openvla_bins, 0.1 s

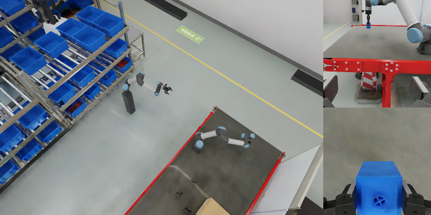R 1395 571 3439, -2 47 88, 81 53 -27, 44. L 161 -266 3671, 77 62 -15, -62 68 -39, 85. Camera 3416, 1 -48 -88

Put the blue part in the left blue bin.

110 101 140 138 120 125 11 128 128 128 128 128 128 255
